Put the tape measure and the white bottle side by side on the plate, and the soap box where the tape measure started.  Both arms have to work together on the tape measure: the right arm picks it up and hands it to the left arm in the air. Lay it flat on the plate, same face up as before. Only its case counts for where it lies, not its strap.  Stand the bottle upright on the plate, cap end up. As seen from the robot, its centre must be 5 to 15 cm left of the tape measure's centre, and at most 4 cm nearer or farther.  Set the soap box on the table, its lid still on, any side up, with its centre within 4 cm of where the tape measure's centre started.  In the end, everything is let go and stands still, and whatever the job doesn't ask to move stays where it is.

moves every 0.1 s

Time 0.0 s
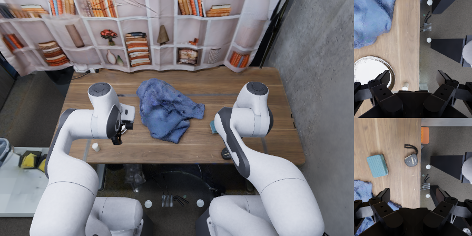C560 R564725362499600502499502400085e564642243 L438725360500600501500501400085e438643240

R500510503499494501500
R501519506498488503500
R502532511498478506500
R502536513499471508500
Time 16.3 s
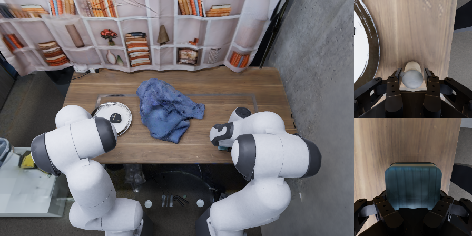C560 R573789374500600499506499400076e564638303 L387794372500600499501499400036e430643314

R505515463501503499490 L501500501500500500460
R503518477 L501500501500500500468
R502519486 L500500500500500500468
R501516497 L500488500500500500468
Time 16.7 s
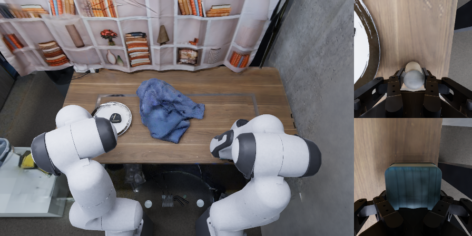C560 R575796365501600500504500400076e564638304 L387793372500600499501499400032e430643312

R500514499 L500476500
R500509501 L501465499
R500508502 L501466497
R500505501 L501482497
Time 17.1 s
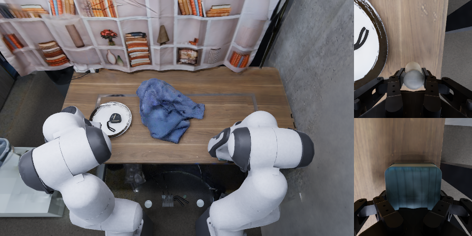C560 R575799365501600500504500400076e563640310 L386781373500600500501500400032e429638302

L501495499
L501503500
L501502501
hold
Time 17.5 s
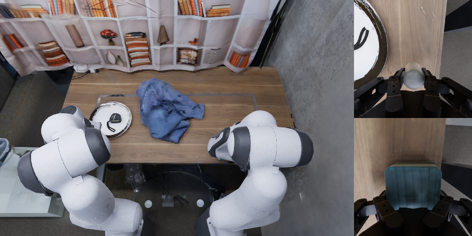C560 R575800365501600500504500400076e563641310 L387781372500600499501499400032e429638301

hold
hold
hold
R500500500500500500514 L500499510
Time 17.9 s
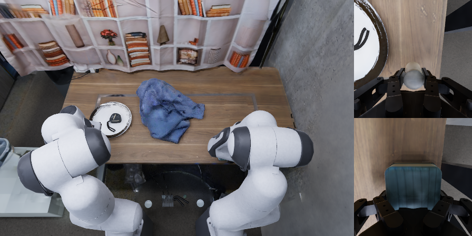C560 R575800365501600500504500400076e563641310 L387781373500600499501499400032e429639302

R500499500500500500509 L500499519
R500499500500500500509 L499499540
L499500553
R500488500 L499500565
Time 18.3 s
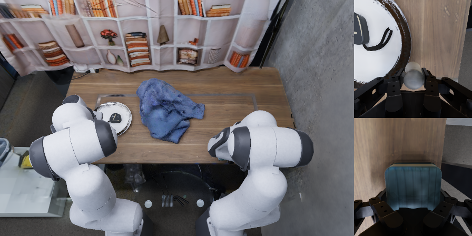C560 R575799365501600500504500400085e564640308 L387780390500600500501500400032e431643312

R500477500 L499500566
R499453499 L497505563
R499438498 L497510560
R500432498 L498518545
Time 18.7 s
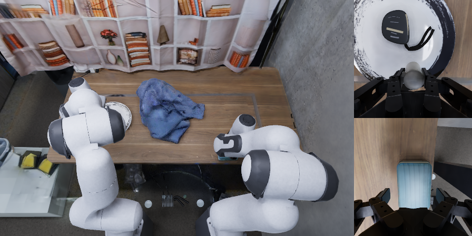C560 R575780366500600501504501400085e568635286 L386783415500600500501500400032e433653329

R500436498 L499522532
R500458499 L499521513
R500472499 L498518506
R500491499 L499513501
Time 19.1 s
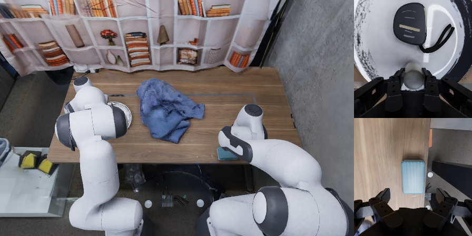C560 R575763365500600500504500400085e571635266 L386791420500600499501499400032e432660336

R500497500 L499510501
L500506501
L499502501
L499501501
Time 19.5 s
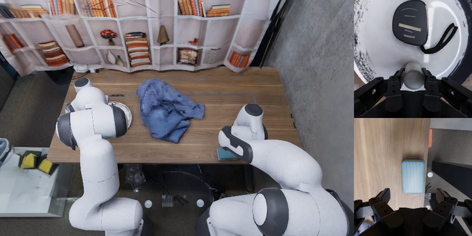C560 R575763365500600500504500400085e571636266 L386793421500600499501499400032e432661337

L499500500
hold
hold
L500501500500500500540
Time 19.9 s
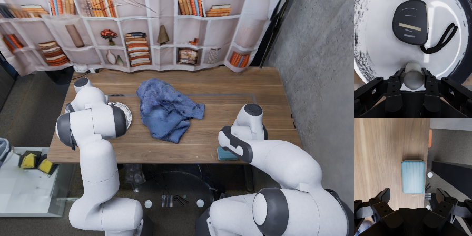C560 R575763365501600500504500400085e571636266 L385793421500600499501499400032e432661337

L500500500500500500540
L500500500500500500540
L500500500500500500540
L500490500500500500534
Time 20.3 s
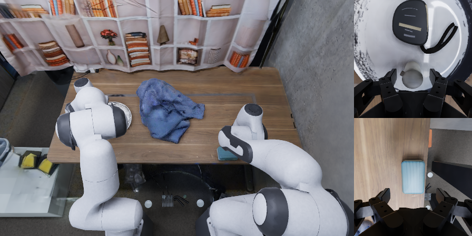C560 R575763365501600500504500400085e571636266 L385793421500600499501499400061e432661337

L500481500500500500524
L500459499500500500515
L500445497500500500506
L501440497
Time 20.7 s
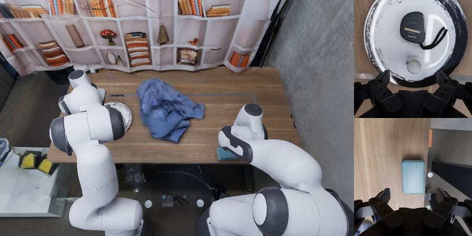C560 R575763365501600500504500400085e571636266 L385775421501600501501501400085e432654330

L500446497
L499466498
L500478499
L501492499
